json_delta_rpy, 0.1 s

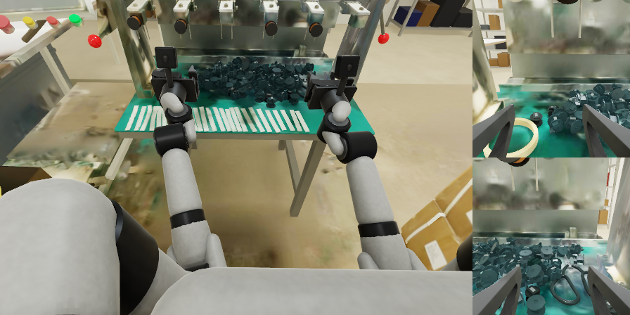R 649 -161 127, 99 9 13, 9 -100 -1, 60. L 662 213 133, 99 0 13, 0 -100 0, 61. Base. Camera 62 61 420, 69 0 -72, 1 -100 1

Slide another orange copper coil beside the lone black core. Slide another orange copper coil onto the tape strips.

{"right": {"position": {"x": 0.7, "y": 7.8, "z": 19.3}, "rotation": {"roll": -0.1, "pitch": -4.1, "yaw": -1.6}, "grip": 0.68}, "left": {"position": {"x": -3.3, "y": -1.8, "z": 18.8}, "rotation": {"roll": 0.2, "pitch": -4.2, "yaw": 0.2}, "grip": 0.68}}
